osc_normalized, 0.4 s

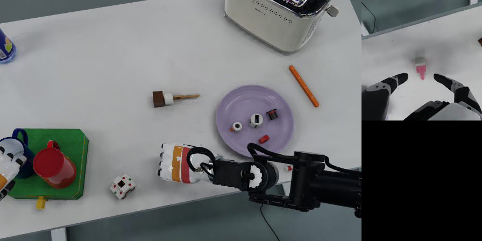R 377 -26 45, 21 3 -98, 23 97 8, 41, tips -7 100 205, -9 163 210, -16 119 145, -37 124 145, -55 128 144. L 392 307 183, 25 -1 -97, 73 -65 20, 31, tips -16 118 185, -11 177 185, 1 134 131, 21 141 129, 39 150 128. Camera 148 9 948, 37 -7 -93, -18 -98 0

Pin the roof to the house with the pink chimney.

[0.018, -0.001, -0.120, -0.024, -0.018, 0.008, 0.27, 0.000, 0.000, 0.000, 0.000, 0.000, 0.000, 0.000, 0.000, 0.000, 0.000, 0.000, 0.000, 0.000, 0.000, 0.000, 0.000, 0.000, 0.000, 0.000, 0.000, 0.000, 0.21, 0.000, 0.000, 0.000, 0.000, 0.000, 0.000, 0.000, 0.000, 0.000, 0.000, 0.000, 0.000, 0.000, 0.000, 0.000]
